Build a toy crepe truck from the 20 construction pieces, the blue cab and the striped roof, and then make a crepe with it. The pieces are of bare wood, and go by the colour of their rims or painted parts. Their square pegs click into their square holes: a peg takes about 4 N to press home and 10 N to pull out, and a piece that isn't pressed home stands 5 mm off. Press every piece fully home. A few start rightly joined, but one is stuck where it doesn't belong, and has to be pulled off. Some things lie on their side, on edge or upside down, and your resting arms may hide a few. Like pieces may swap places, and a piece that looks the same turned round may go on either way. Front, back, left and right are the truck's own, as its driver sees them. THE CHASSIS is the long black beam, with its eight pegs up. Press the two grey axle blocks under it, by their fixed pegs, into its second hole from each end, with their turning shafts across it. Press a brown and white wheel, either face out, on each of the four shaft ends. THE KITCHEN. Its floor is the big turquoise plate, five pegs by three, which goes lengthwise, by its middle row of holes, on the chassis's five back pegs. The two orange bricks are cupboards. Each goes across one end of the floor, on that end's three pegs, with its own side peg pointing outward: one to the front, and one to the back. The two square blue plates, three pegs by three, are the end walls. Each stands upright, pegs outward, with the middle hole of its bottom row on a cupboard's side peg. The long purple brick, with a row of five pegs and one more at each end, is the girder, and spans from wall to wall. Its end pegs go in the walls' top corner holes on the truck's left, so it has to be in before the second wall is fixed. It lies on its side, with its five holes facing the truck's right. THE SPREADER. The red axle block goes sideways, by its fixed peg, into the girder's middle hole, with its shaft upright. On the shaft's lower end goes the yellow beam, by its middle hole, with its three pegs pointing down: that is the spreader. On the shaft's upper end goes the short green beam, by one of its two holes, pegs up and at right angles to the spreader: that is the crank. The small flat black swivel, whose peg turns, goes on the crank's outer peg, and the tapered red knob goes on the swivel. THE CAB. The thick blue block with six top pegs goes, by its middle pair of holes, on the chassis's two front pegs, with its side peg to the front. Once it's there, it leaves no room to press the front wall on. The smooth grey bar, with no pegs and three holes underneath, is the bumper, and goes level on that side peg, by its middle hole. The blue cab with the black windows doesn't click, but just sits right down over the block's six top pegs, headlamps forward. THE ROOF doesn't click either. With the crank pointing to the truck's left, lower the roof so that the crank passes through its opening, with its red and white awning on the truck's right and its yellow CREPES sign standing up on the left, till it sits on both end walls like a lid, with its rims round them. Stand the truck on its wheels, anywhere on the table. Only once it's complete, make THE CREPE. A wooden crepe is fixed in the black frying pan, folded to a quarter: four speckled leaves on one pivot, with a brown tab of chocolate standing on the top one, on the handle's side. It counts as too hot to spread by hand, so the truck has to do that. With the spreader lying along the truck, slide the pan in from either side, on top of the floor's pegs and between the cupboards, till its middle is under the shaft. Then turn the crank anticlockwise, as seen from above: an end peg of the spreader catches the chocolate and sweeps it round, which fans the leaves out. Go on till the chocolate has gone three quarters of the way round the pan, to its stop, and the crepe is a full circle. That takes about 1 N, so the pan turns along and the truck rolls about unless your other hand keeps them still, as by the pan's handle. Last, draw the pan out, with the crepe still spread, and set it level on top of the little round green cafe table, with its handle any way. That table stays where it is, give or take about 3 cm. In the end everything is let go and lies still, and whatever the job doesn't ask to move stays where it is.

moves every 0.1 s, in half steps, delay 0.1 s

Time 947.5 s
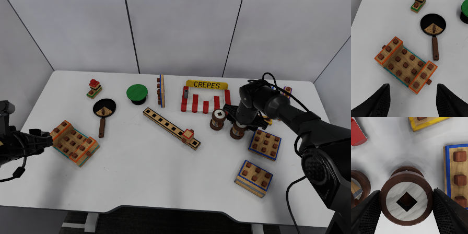C556 R557659348514597519586498449051 L413615315493576565600503507046

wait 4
R498500500500500500517
R498500500500500500517
R498500500500500500515
hold
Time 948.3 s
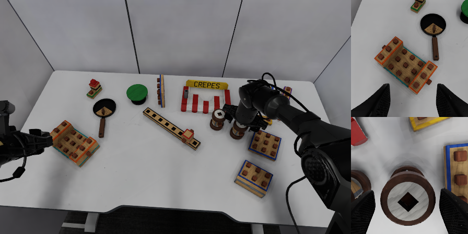C556 R557659348514597519586498449066 L413615315493576565600503507046

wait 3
R500490498 L505502508502504500500
R500480496 L511504515502506500500
R501468490502498500500 L520506527504510498500
R501454486 L529508534504512496500
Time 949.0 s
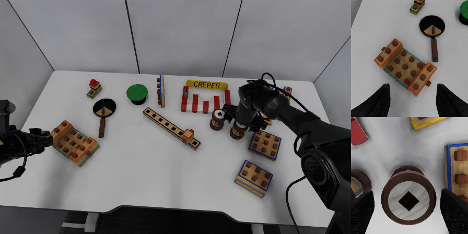C556 R557659348514597519586498449067 L414614316494575566600503506046

R508438475506496498500 L537516543504516496496
R513434465506496496500 L546518551506518496500
R526434450510492493500 L558522556508522495500
R536438441512490493500 L564526557508522493500
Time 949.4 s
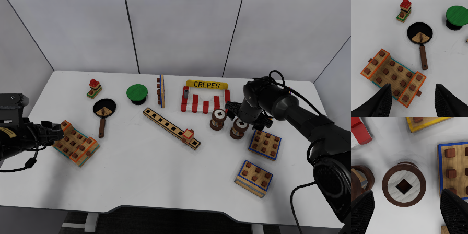C556 R557651345514596523587499450067 L420615323501573569600501497043

R534448445512490493500 L558526548506520494500
R534448449514488493500 L562528546506518494500
R538446449517488493500 L567530543506520494500
R544444445519486493500 L574534547506522494500
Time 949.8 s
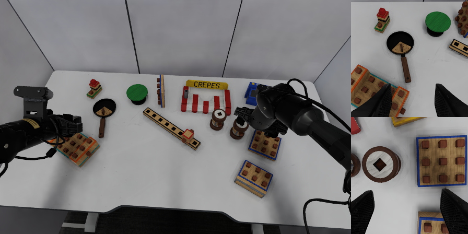C556 R562643335516594528589498455067 L430619331511570570599499485043

R533458463516490495500 L551524532504514496500
R533458461516490495500 L554526528504514496500
R537454455516490495500 L562530525504514496500
R544448445517488493500 L574536531506518494500
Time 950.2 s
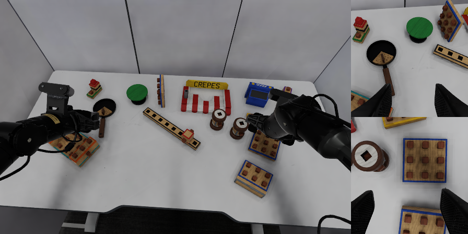C556 R567636327517591537592499460067 L441622337520568571597497475043

R533460461514492495500 L554530522504512496500
R533460459514492493500 L555530518504512496500
R537456453516490493500 L563534517506512496500
R544448443517488493500 L576540518506516496500
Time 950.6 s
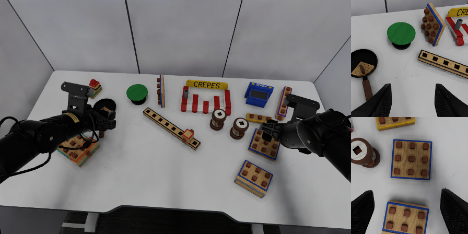C556 R573629319518588544593499464067 L451626341528565571594496467043

R531460462514490495500 L553532512504510496500
R527466464512492495500 L553534508504510498500
R529468460512492497500 L563538505506512498500
R534462449514492497500 L577544504506514498500
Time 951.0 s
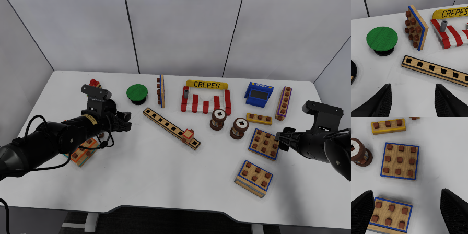C556 R579623312518584551595498469067 L462631343534562571592495460043

R523470464510494497500 L552534502504510498500
R518474471508494497500 L552534498504508498500
R516478469508494497500 L560540496506510498500
R519476462508494497500 L572548493508512497500
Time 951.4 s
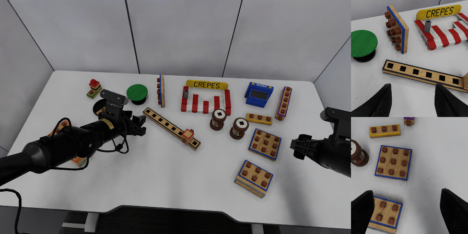C556 R583618307518580557596498472067 L473636344540559570588494454043

R512482471506494500500 L550538492506508500500
R508484477504494498500 L547536488506508500500
R506486477504496498500 L555540484506510502500
R508484473506496498500 L567550479508514501500
